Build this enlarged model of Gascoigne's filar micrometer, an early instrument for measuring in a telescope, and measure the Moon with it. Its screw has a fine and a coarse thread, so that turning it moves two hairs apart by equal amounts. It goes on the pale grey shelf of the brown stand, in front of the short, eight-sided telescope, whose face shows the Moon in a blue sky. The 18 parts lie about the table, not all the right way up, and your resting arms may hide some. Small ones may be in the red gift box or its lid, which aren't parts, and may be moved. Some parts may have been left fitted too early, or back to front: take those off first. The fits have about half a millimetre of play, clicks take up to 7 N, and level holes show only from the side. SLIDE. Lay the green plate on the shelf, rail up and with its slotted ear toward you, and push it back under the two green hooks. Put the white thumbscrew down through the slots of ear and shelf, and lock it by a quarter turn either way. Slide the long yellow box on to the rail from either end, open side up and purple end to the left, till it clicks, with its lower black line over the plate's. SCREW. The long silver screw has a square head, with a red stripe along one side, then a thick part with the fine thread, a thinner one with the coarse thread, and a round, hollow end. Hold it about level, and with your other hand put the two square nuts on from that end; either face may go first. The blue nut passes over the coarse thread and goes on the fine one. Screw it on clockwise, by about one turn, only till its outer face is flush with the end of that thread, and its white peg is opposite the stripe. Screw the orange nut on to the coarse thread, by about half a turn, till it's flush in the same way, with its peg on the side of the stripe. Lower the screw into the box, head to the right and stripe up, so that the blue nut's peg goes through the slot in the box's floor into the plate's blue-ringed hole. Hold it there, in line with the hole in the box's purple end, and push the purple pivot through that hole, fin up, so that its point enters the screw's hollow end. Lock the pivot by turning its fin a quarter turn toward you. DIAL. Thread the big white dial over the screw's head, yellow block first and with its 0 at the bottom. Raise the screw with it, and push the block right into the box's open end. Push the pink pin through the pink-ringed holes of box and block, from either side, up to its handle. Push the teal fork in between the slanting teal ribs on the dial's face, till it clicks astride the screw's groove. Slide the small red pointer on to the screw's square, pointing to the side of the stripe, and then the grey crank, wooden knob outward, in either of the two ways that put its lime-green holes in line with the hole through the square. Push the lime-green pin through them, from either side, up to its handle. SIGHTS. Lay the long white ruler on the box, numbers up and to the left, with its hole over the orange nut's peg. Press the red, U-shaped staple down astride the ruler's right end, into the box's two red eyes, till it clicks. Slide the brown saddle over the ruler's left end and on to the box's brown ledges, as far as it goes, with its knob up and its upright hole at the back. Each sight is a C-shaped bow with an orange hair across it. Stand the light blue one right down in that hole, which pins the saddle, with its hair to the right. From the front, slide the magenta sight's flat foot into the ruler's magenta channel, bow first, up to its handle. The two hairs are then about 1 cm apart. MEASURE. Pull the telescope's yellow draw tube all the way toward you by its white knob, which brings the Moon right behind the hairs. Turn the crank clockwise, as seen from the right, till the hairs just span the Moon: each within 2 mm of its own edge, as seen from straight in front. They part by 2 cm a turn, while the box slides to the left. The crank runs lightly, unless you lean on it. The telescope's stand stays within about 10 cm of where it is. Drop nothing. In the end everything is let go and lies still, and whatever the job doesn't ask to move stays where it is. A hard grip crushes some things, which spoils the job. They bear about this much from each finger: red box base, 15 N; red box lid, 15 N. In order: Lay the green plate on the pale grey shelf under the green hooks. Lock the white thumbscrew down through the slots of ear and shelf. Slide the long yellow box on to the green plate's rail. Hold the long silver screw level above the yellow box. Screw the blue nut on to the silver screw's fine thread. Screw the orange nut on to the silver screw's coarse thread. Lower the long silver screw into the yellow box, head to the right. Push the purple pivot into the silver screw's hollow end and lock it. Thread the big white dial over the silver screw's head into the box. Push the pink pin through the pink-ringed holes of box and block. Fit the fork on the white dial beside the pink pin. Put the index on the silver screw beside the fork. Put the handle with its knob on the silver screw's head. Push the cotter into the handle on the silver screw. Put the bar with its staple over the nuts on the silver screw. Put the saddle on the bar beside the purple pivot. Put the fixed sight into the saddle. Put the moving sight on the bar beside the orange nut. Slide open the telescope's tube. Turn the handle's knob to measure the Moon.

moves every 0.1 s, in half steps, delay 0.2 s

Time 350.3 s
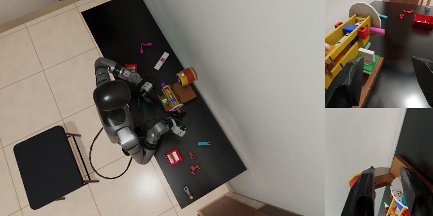C574 R531774317576543549469590469031e475780262 L493789342572530437434500424060e417758385

R530502470519538521500e497516554
R529506467518540520500
R529506467518540520500
R527506470519540521500
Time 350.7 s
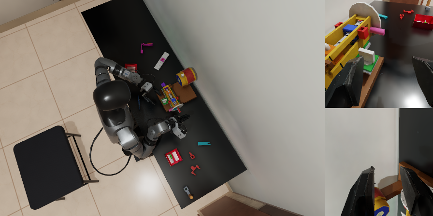C574 R535774313579547539454588489031e475782270 L493789342572530437434500424060e417758385

R527506470518538522500
R526506472518538522500
R526508472519538524500
R524508473521538522500
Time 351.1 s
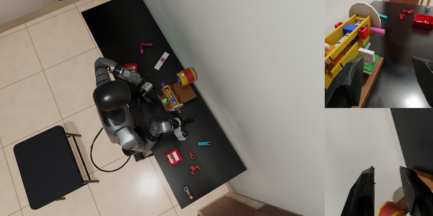C574 R540774309581552527443582512031e477782278 L493789342572530437434500424060e417758385

R524508473521538522500
R523508475519538524500e517482558
R522508476519538524500e509478574
R523508475518536522500
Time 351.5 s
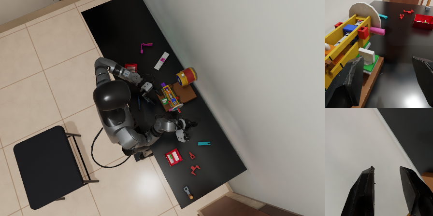C574 R544774304579559517439571536031e481780287 L493789342572530437434500424060e417758385

R523508472515536523500
R523506475515536523500e521456563
R522508476517536524500
R523508475515536523500
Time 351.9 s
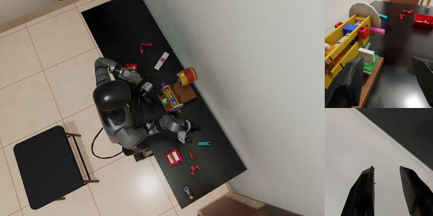C574 R548775300573568509442555560031e484775299 L493789342572530437434500424060e417758385

R521508478518534522500
R515512481518532520500e526454529
R512518482516528518500e520458526
R509518486510522513500
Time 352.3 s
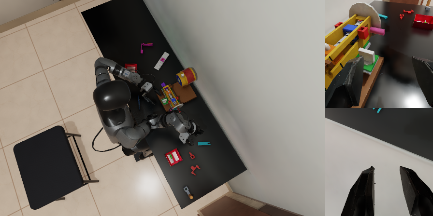C574 R552776296564577503451539578031e489767305 L493789342572530437434500424060e417758385

R506518489507518511500
R508514491506516508500
R509512492506516508500
R509508495506512505500e511472512
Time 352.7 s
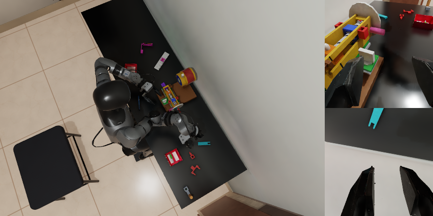C574 R552783292555584500462525589031e491762308 L493789342572530437434500424060e417758385

R510510498506510505500e506474515
R505514497506508505500
R505518491503510505500
R508512494506510502500
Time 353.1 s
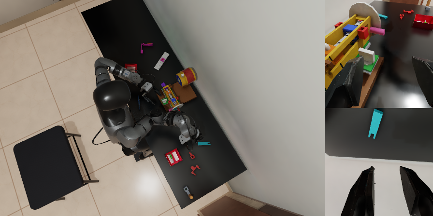C574 R552787290550586500469518593031e493760309 L493789342572530437434500424060e417758385

R510510498506510502500
R511510496506508502500
R511510496506508502500
R511508499504506501500e511486499
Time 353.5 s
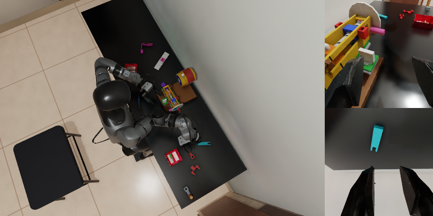C574 R551793287545590499478511597031e494759308 L493789342572530437434500424060e417758385

R511508499504506501500e510486500
R510504500503504500500
R513500500503504500500
R514494501
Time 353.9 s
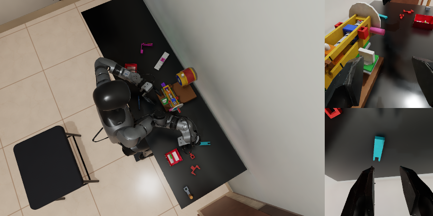C574 R550797285541591500484507599031e496758307 L493789342572530437434500424060e417758385

R514494501501502498500
R515492504500500497500
R514492501500502497500
R516490503500500497500
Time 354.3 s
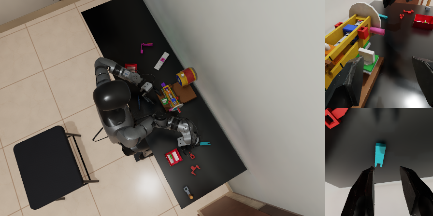C574 R550800284539592501489504599031e497758306 L493789342572530437434500424060e417758385

R516490503500500497500
R516490503500498497500
R516488505501498496500
R516488503499498494500
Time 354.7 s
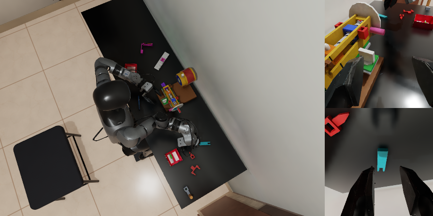C574 R550802283537593501492502600031e498758304 L493789342572530437434500424060e417758385

R516490503498500496500
R516490500498500496500
R514490501500498497500
R514490501500498497500
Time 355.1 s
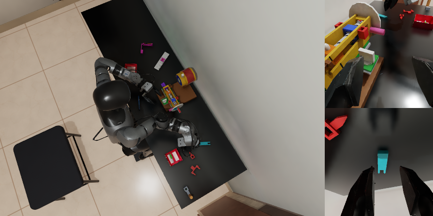C574 R550804282536593502495500600031e498758304 L493789342572530437434500424060e417758385

R514490501
R513492500498500499500
R514492499
R516488500
